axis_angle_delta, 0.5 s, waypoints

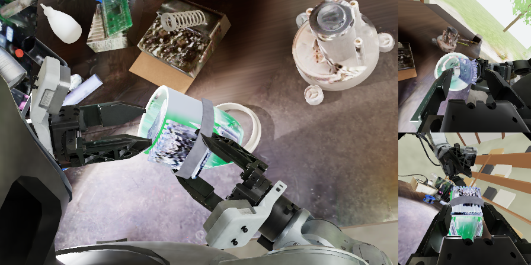R 198 10 130, 62 72 33, 52 -68 51, 51. L 222 59 171, 16 -91 -38, -82 -34 46, 61. Camera -27 -202 705, 38 31 -87, 0 -94 -34

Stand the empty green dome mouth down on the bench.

right position: 0.8 -2.8 -0.4; rotation: -0.05 0.59 0.81 11.3; gripper: 1.0
left position: -3.1 2.3 -2.3; rotation: 0.55 0.83 -0.09 6.6; gripper: 6.2
